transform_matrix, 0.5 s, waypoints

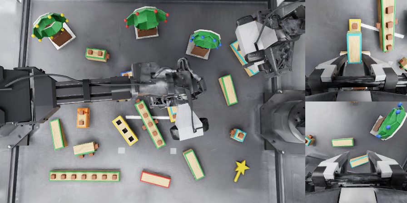R 167 -252 163, -8 25 -97, 96 28 -1, 40. L 66 -75 82, 0 -1 -100, -27 96 -1, 31. Camera -7 -11 712, 9 -1 -100, 2 -100 1
right matrix: -0.264 0.961 -0.079 0.167 0.929 0.276 0.247 -0.252 0.259 -0.008 -0.966 0.163; gripper: 0.040
left matrix: -0.962 -0.273 -0.001 0.066 -0.273 0.962 -0.007 -0.075 0.003 -0.006 -1.000 0.082; gripper: 0.031

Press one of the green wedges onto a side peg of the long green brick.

right matrix: -0.264 0.961 -0.080 0.164 0.928 0.275 0.250 -0.263 0.263 -0.008 -0.965 0.146; gripper: 0.041
left matrix: -0.962 -0.272 -0.003 0.069 -0.272 0.962 0.010 -0.072 0.001 0.010 -1.000 0.076; gripper: 0.000
